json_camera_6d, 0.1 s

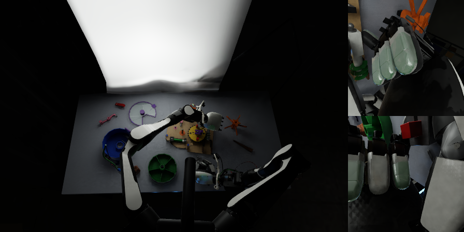R 137 251 1179, -9 3 100, 98 -20 9, 29, tips 44 97 65, 48 46 74, 19 76 -1, 32 72 -13, 47 73 -29. L 198 56 1252, 2 43 90, 99 12 -8, 15, tips 16 -91 64, 20 -53 70, 9 -76 -4, 27 -74 -14, 44 -77 -30. Camera 1209, 0 -42 -91
{"right": {"position": [0.137, 0.251, 1.179], "rotation": [-0.199, -0.980, 0.010, 0.976, -0.197, 0.095], "gripper": 0.029, "thumb": [0.044, 0.097, 0.065], "index": [0.048, 0.046, 0.074], "middle": [0.019, 0.076, -0.001], "ring": [0.032, 0.072, -0.013], "little": [0.047, 0.073, -0.029]}, "left": {"position": [0.198, 0.056, 1.252], "rotation": [0.144, -0.895, 0.423, 0.989, 0.122, -0.079], "gripper": 0.015, "thumb": [0.016, -0.091, 0.064], "index": [0.020, -0.053, 0.070], "middle": [0.009, -0.076, -0.004], "ring": [0.027, -0.074, -0.014], "little": [0.044, -0.077, -0.030]}}

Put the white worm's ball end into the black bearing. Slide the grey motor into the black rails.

{"right": {"position": [0.137, 0.251, 1.179], "rotation": [-0.200, -0.980, 0.010, 0.976, -0.198, 0.094], "gripper": 0.012, "thumb": [0.044, 0.097, 0.065], "index": [0.048, 0.046, 0.074], "middle": [0.019, 0.076, -0.001], "ring": [0.032, 0.072, -0.013], "little": [0.047, 0.073, -0.029]}, "left": {"position": [0.199, 0.055, 1.251], "rotation": [0.147, -0.894, 0.423, 0.989, 0.122, -0.088], "gripper": 0.000, "thumb": [0.016, -0.091, 0.064], "index": [0.020, -0.053, 0.070], "middle": [0.009, -0.076, -0.004], "ring": [0.027, -0.074, -0.014], "little": [0.044, -0.077, -0.030]}}
